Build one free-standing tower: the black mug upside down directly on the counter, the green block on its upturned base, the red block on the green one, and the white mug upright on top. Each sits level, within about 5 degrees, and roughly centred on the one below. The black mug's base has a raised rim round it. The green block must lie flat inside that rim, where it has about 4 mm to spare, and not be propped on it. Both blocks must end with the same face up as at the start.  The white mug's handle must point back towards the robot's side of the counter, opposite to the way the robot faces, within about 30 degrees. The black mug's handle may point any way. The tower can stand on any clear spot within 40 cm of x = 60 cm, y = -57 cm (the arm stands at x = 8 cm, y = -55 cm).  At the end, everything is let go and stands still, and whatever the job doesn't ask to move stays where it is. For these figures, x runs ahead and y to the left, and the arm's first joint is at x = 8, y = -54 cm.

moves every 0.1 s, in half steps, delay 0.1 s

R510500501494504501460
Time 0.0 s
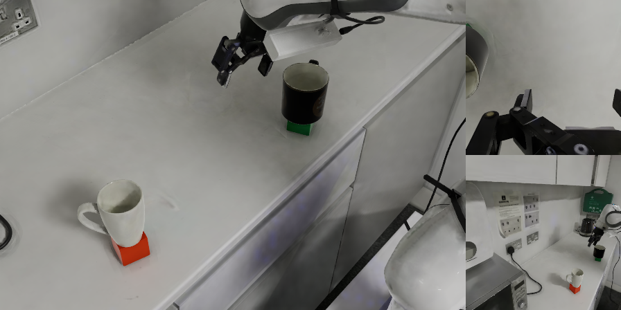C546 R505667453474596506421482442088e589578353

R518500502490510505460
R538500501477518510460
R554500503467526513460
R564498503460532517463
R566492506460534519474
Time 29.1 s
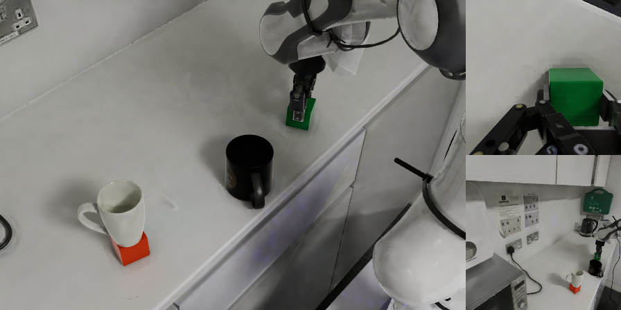C546 R537704475501600500465500406051e570579377

R476354454500534500490
R471346445500540498490
R467352437500546498490
R466378429500550496490
R464402425501552494490
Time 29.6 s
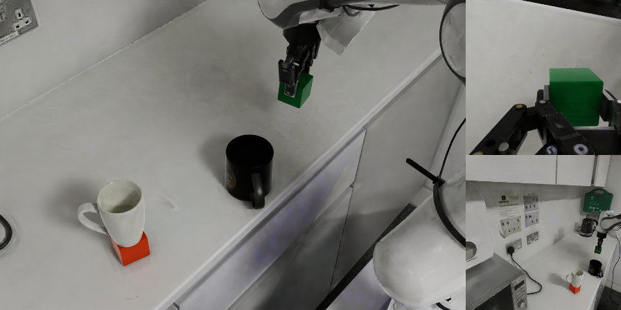C546 R532681468498600500446499416051e577577364

R461430420499554494490
R459448418499554494490
R457468414498554496490
R456482408498556496490
R456490404498556498490
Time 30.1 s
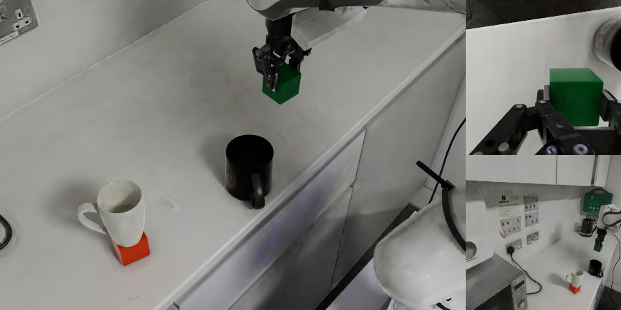C546 R523670456499600500422499437050e580577353

R456494402500556498490
R458496402500556498490
R464498409500552498490
R474498426500542498490
R481506438500534498490
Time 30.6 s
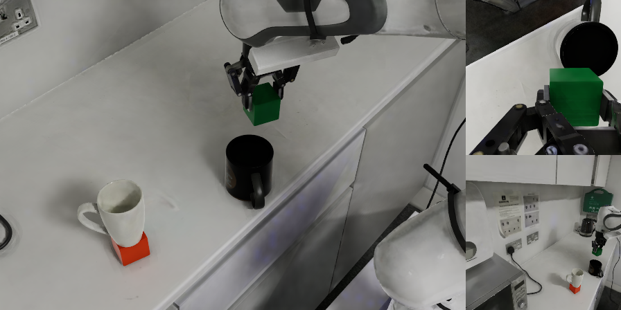C546 R514671442499600500407500464050e582578346

R488512451500528498490
R490516457500524500490
R489516465500520500490
R488512471502516500490
R490506477502514500490
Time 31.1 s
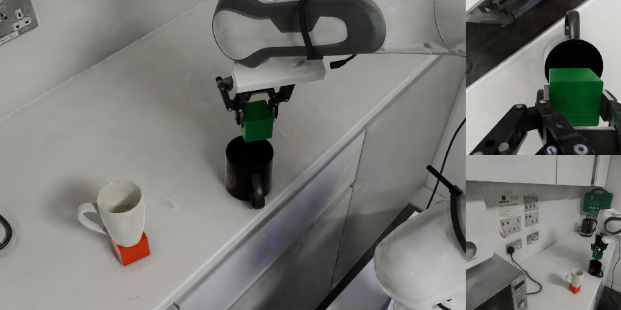C546 R511674435500600499403500477050e582579343

R493506483502510500490
R495508486502508500490
R495512488502506500490
R495514490502506500490
R495510490
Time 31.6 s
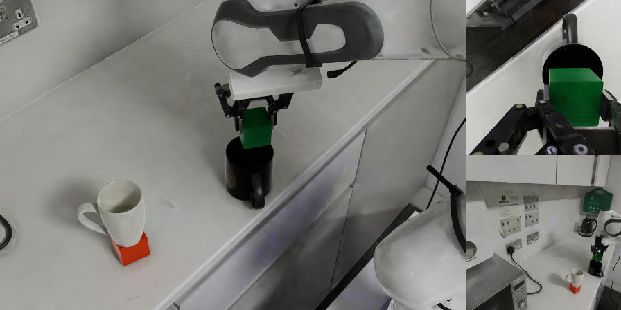C546 R511677433500600499402500480050e582579343

R493504489
R493500491
R491498491
R491498491
R491498491
R493498491
R493498491
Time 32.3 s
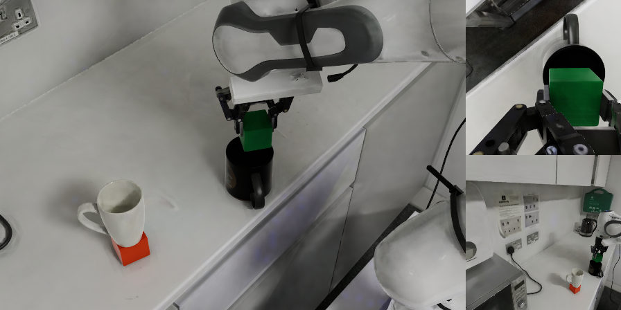C546 R511678433500600499402500480050e582579343

R493498491
R495498494
R495498494
R497498494
R497498494
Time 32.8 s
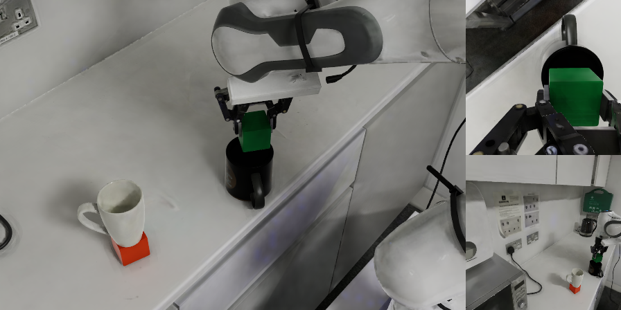C546 R511678433500600499402500481050e582579343

R497498494
R498496496
R498496496
R498496496
R498496498
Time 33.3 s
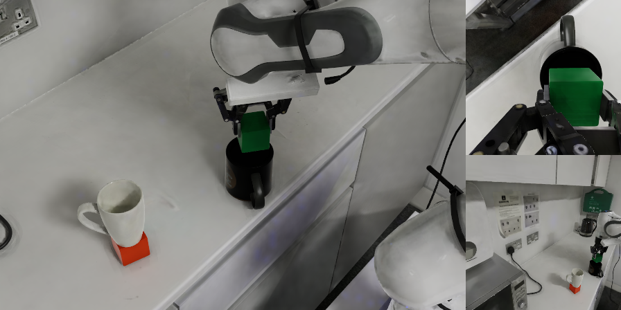C546 R510678433500600499402500481050e582579343

R500496498
hold
hold
hold
hold
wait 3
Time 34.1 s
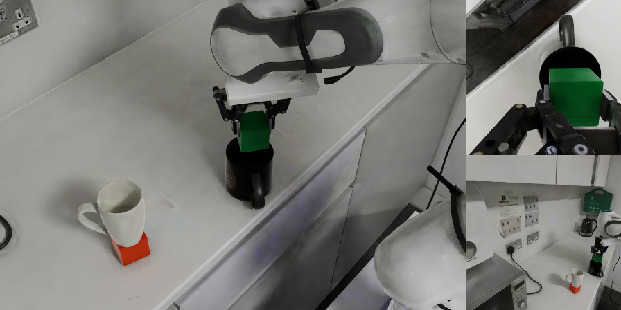C546 R510678433500600500402500482050e582579342

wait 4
R497502494
R493504489
R493508489
R495512492
R496514496
